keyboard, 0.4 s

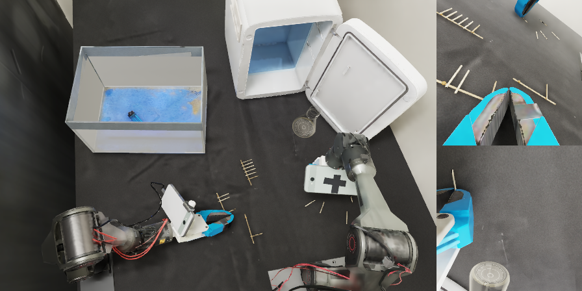R 334 958 266, 0 100 0, -99 0 11, 1. L 45 949 126, 84 46 28, 50 -46 -74, 0. Camera 968, 1 93 36, 100 -1 0

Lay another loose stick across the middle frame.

R> a31 r15 s8 e7 x1
